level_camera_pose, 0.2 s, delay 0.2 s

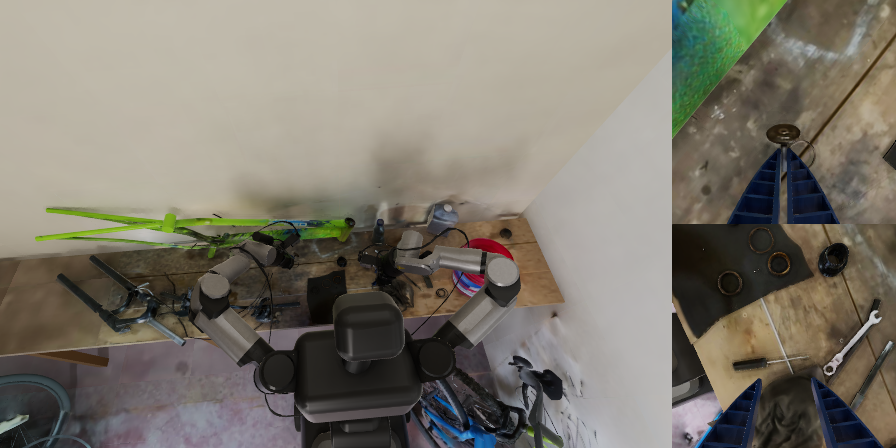R 136 1165 442, -29 95 8, 28 0 96, 45. L -216 1253 568, 31 90 31, 71 0 -71, 5. Camera 1293, -1 86 51, 100 2 0
R534791361471595508528500596045 L446813392531590531571500429005

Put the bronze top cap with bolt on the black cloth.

L452813383532590530569500428000
